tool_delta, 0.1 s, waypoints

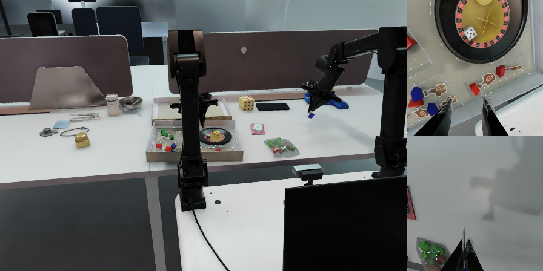R 431 469 1062, -34 94 3, 94 34 -8, 4. L -20 458 913, 21 97 -11, 91 -24 -34, 34. Camera 559, 0 48 88, 100 0 0

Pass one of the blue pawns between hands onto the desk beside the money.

R500519497500497500496 L487480499506500500501
